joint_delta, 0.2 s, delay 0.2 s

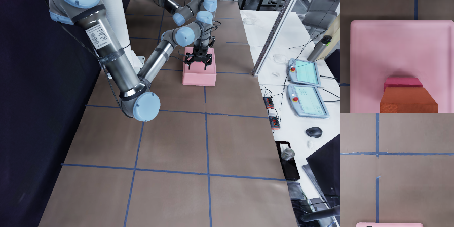R joints 52 -58 110 -111 123 138, 513 -266 252, 0 0 -100, -100 1 0, 87. L joints -41 -154 -74 -80 -117 -149, 561 -7 200, 0 0 -100, 100 0 0, 58. Camera 412 -1133 1017, -4 58 -82, 100 7 0

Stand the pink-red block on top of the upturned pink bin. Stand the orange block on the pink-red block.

R500500500500500500501 L500502499500500495529
